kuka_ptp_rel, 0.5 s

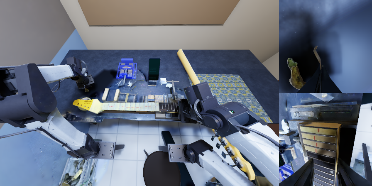R joints 20 51 41 -56 8 110, 197 -199 122, 41 2 -91, -91 2 -41, 36. L joints 18 111 71 -29 -2 -10, 406 386 31, 33 14 -93, 46 -89 3, 1. Camera 35 0 570, 49 3 -87, 3 -100 -2

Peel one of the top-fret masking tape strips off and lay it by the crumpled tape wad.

R: PTP_REL {A1 -0.04, A2 0.07, A3 -0.99, A4 1.06, A5 -0.03, A6 -0.04}
R: GRIP(37.1)
L: PTP_REL {A1 0.08, A2 1.01, A3 -0.56, A4 1.24, A5 0.11, A6 -0.06}
L: GRIP(0.0)
